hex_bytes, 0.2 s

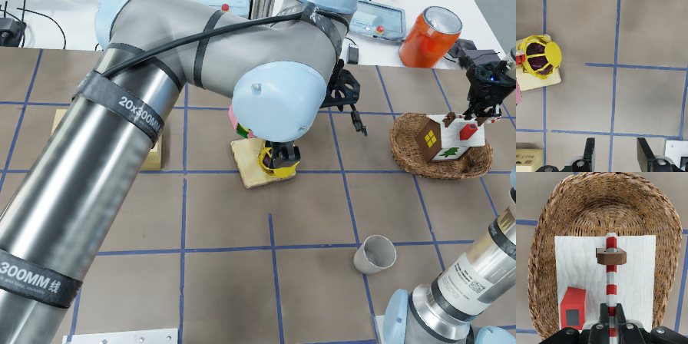R 719 742 677, 0 100 0, -15 0 99, 9. L 100 520 346, 0 100 -1, 15 -1 -99, 40. Camera 954, 12 86 50, 99 -14 0

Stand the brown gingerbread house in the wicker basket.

8017FF841800800800FF78008008008008008008E0
